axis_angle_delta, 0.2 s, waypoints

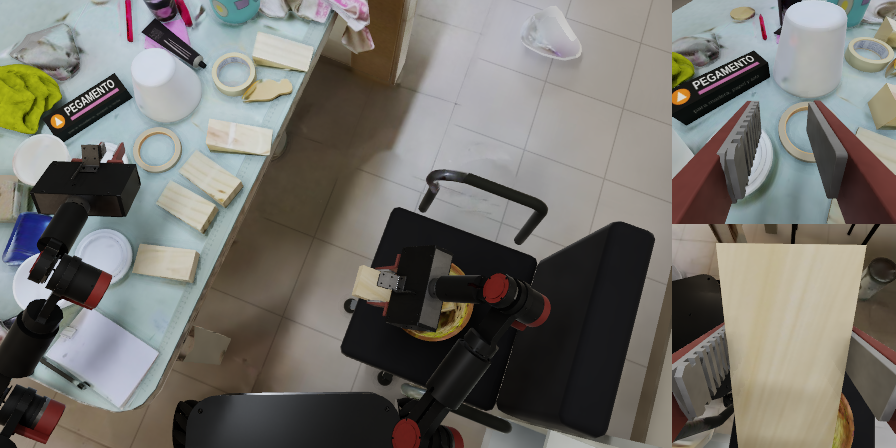R 457 -195 0, 15 54 -83, 96 -27 -1, 57. L 686 284 133, 81 -3 -58, -4 -100 -1, 26. Camera 297 -110 1080, 25 0 -97, -1 -100 0

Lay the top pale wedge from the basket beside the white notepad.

right position: 4.0 12.9 6.2; rotation: 0.10 -0.95 0.30 7.7; gripper: 1.6
left position: 0.0 0.0 0.0; rotation: 0.99 0.08 -0.09 0.3; gripper: 2.7
